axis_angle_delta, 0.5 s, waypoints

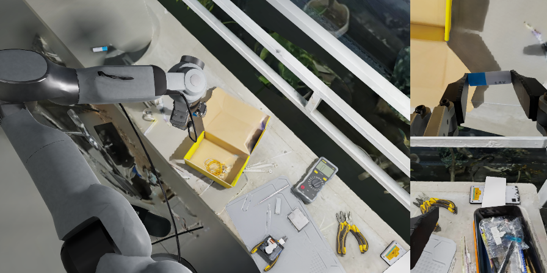R 426 -211 201, 82 12 -56, 14 -99 0, 100. L 345 509 103, 15 17 -97, -61 79 4, 44. Camera 100 84 1146, 21 30 -93, 82 -57 0

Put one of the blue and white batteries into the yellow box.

left position: 0.7 -11.6 -0.4; rotation: -0.42 0.30 -0.85 11.4; gripper: 3.3
